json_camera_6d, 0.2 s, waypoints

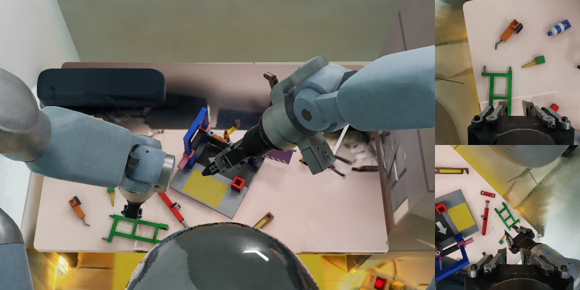R -13 45 1005, -59 38 71, -60 38 -70, 23. L -179 144 1211, -15 38 91, 20 -89 41, 26. Camera 1215, 0 -43 -90
{"right": {"position": [-0.013, 0.045, 1.005], "rotation": [0.538, 0.843, 0.000, -0.601, 0.383, -0.702], "gripper": 0.023}, "left": {"position": [-0.179, 0.144, 1.211], "rotation": [-0.967, -0.248, -0.058, 0.203, -0.890, 0.408], "gripper": 0.026}}

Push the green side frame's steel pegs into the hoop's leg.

{"right": {"position": [-0.013, 0.045, 1.005], "rotation": [0.539, 0.842, 0.001, -0.601, 0.385, -0.700], "gripper": 0.024}, "left": {"position": [-0.186, 0.149, 1.211], "rotation": [-0.961, -0.265, -0.073, 0.211, -0.882, 0.422], "gripper": 0.027}}
